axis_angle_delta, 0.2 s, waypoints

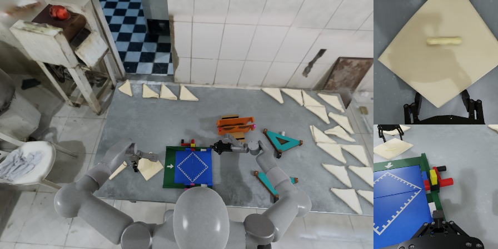R 494 -120 66, 20 90 -38, 98 -22 0, 0. L 404 349 15, -1 0 -100, -100 2 1, 70. Camera 14 45 1227, 49 -1 -87, -1 -100 0

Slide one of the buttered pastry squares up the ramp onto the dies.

right position: 0.0 0.0 0.0
left position: -0.1 -2.2 0.0; rotation: -0.65 -0.35 -0.68 0.4; gripper: 7.0
